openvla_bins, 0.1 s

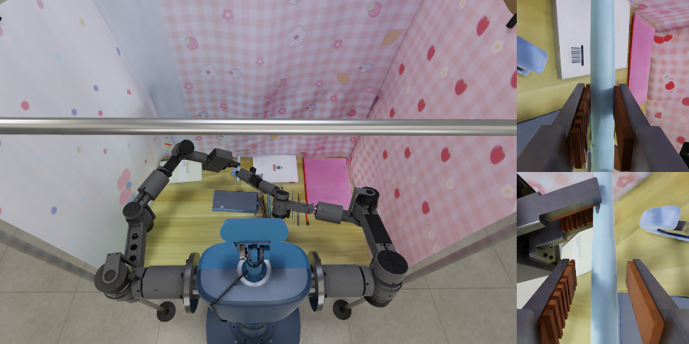R -86 11 1253, -62 -27 74, 60 44 66, 28. L -106 -33 1285, 79 17 59, 59 -46 -66, 13. Camera 1196, 2 -56 -83

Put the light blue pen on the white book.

128 128 129 128 127 127 0 127 127 128 129 127 128 0
